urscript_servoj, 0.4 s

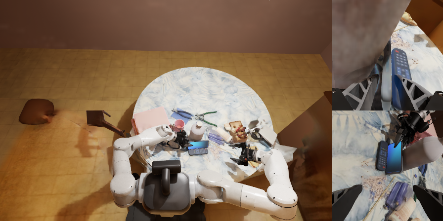R joints -47 33 11 -101 16 -59 26, 240 -437 189, 40 60 -69, 81 12 57, 81. L joints 25 -75 6 -71 -71 22 -32, 364 -196 50, -18 -83 -53, -92 -5 39, 24. Camera -153 5 1337, 54 -2 -84, -4 -100 -1
servoj([-0.8275, 0.5801, 0.1933, -1.7613, 0.2744, -1.0269, 0.4462]) # right
rq_move(4) # right
servoj([0.4445, -1.3069, 0.1091, -1.2425, -1.2427, 0.3823, -0.5660]) # left
rq_move(180) # left

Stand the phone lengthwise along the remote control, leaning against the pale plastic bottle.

rq_move(0) # right
servoj([0.4244, -1.2529, 0.1046, -1.2892, -1.2474, 0.3923, -0.5791]) # left
rq_move(176) # left
